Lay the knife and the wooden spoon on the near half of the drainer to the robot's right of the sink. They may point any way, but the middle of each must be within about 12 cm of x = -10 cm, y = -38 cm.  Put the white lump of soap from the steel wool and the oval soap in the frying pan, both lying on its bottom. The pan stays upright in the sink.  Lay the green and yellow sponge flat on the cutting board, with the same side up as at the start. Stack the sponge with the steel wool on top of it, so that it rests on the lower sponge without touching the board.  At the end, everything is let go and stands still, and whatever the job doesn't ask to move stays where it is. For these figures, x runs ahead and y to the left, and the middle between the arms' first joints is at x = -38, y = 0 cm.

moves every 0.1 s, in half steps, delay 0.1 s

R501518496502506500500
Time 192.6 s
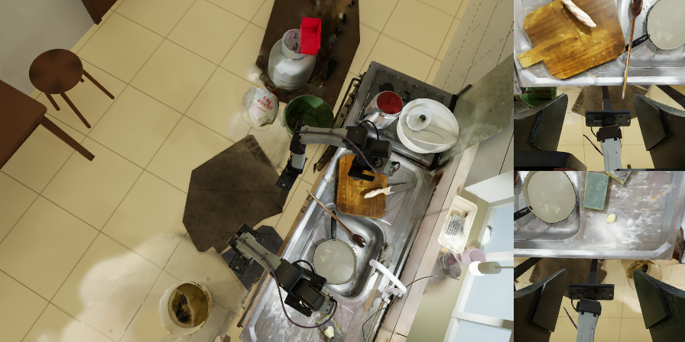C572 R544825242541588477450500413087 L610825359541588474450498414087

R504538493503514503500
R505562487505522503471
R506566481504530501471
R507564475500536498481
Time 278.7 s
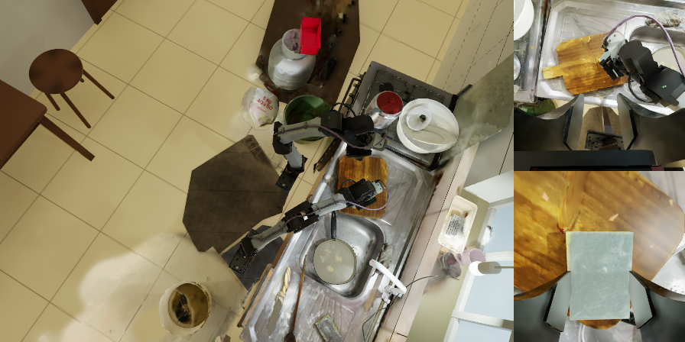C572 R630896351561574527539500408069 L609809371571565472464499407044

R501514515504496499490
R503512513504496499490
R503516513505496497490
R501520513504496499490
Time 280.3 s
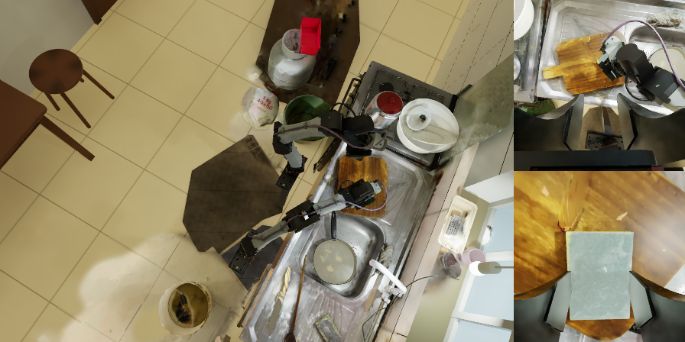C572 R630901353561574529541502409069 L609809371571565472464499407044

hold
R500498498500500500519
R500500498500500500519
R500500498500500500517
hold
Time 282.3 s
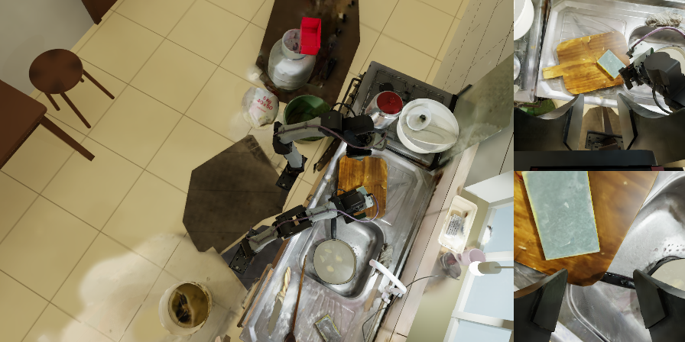C572 R614896334559579516525501403086 L609809371571565472464499407044

R481436408502536480500
R479440408502536482500
R479444408502536482500
R477448405501538484500
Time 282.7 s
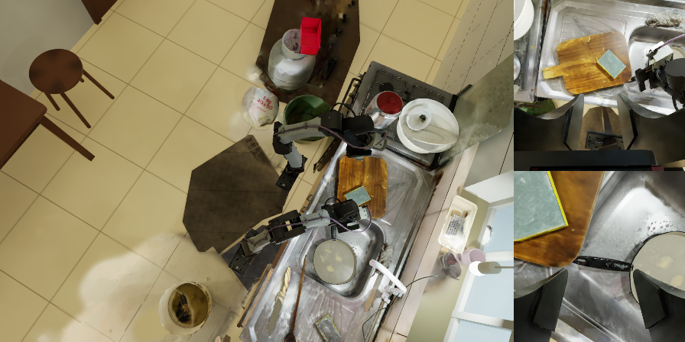C572 R607895322562578508513500401086 L609809371571565472464499407044

R478450403501538484500
R478450401499538484500
R480452402499536484500
R481454400499536485500
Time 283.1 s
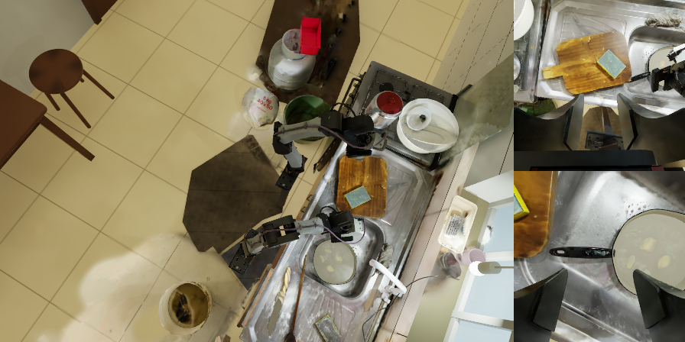C572 R601895309563578499499500400086 L609809371571565472464499407044

R483456398499536485500
R481458398499536485500
R481460398497536485500
R481462398497536487500
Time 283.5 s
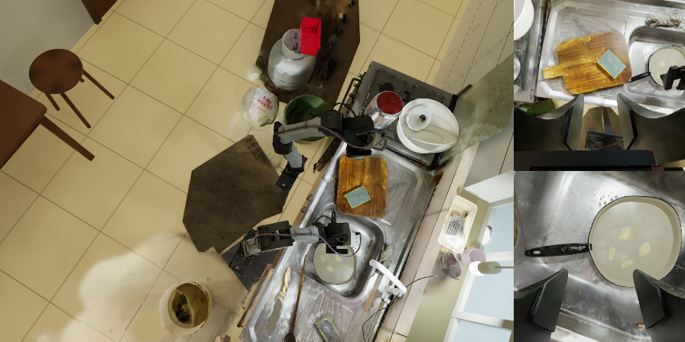C572 R596894295563577490485499401086 L609809371571565472464499407044

R483462396497536487500
R483462396497536487500
R483464396497536487500
R483464396497534487500
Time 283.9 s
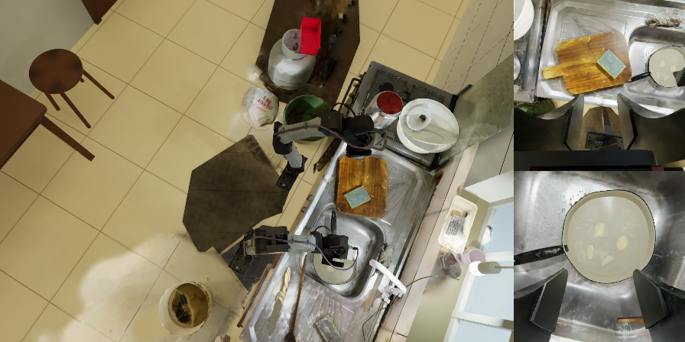C572 R592895280561577481471499404086 L609809371571565472464499407044

R483464396495534487500
R484464394494534489500
R485464397494534489500
R486464395494532489500
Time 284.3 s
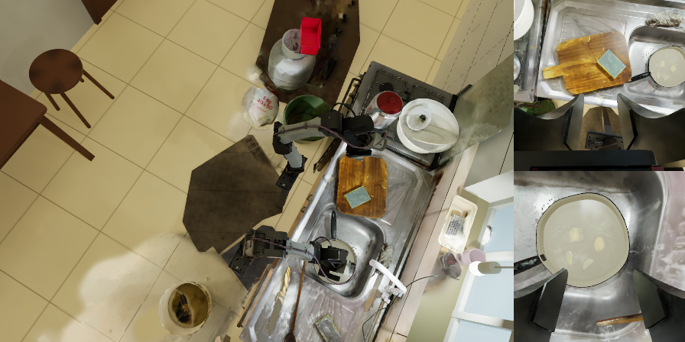C572 R589895266558576472458499409086 L609809371571565472464499407044

R486466395494532490500
R488468395494532490500
R489470397493530492500
R496472397491530492500
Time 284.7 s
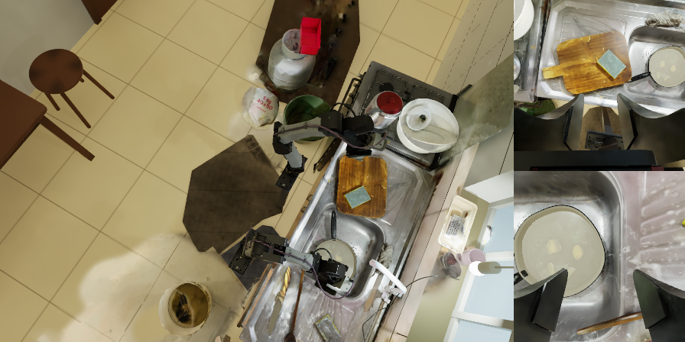C572 R586895251554576464445499416086 L609809371571565472464499407044

R500474394491530492500
R503474390491530492500
R502474386491530494500
R502472386491530494500
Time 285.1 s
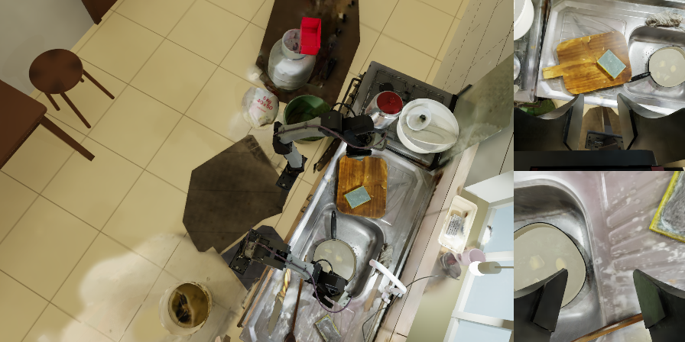C572 R583895237549575457435499424086 L609809371571565472464499407044

R502472388491530494500
R497476389491530496500
R495476389491532496500
R493478392492532498500
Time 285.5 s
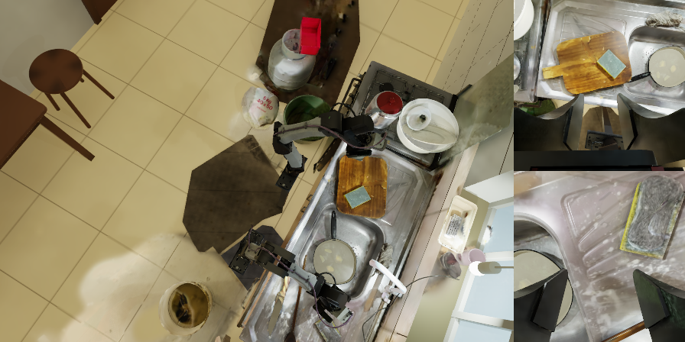C572 R583895222545574450426500433086 L609809371571565472464499407044

R493478419492524498500
R491478428494524499500
R489482436496522501500
R490482434496524501500
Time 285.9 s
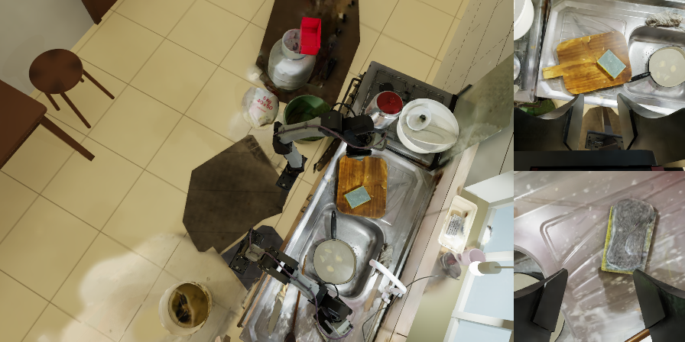C572 R584895211542573445421499439086 L609809371571565472464499407044

R484484439498524502500
R480486449498522502500
R481488457500520502500
R482488459500518502500
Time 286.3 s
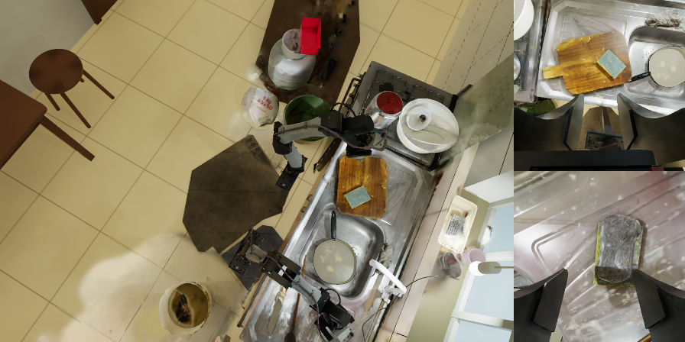C572 R584895205539572442417499444086 L609809371571565472464499407044

R484486462498518502500
R484484462497516503500
R483484464497516503500
R485484464498516502500
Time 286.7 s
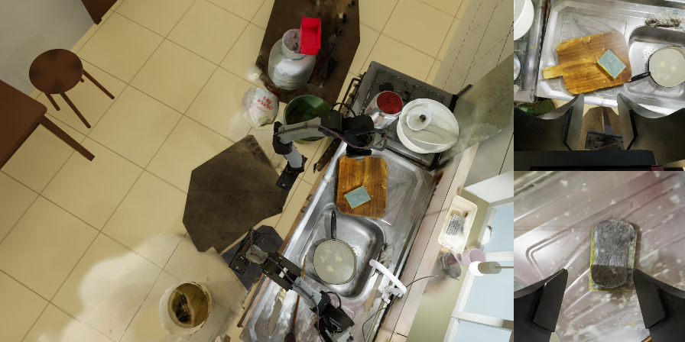C572 R583895201537572441416499446086 L609809371571565472464499407044

R484484470498516502500
R483486476499514504500
R484484478499514504500
R486484479500514502500
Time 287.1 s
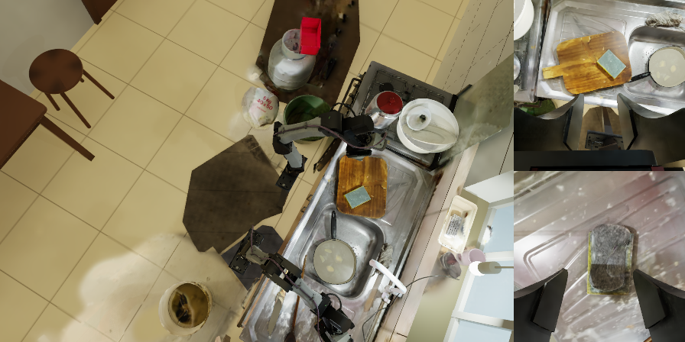C572 R583895200536572441415499447086 L609809371571565472464499407044

R486484481498514502500
R484486480498512502500
R485488483498510502500
R490490488500508502500
